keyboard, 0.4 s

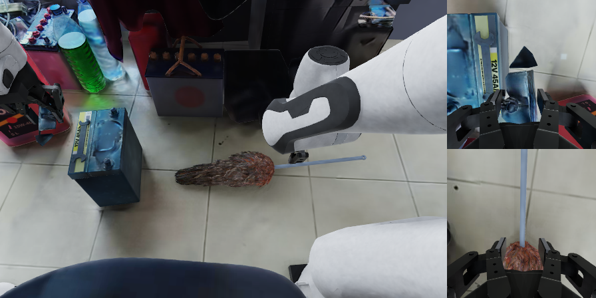R 184 682 420, 0 100 0, 7 0 -100, 45. L -412 538 427, 0 100 0, -99 0 -12, 46. Camera 812, 0 85 53, 100 0 0

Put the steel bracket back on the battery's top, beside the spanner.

L> d44 f2 s6 x40
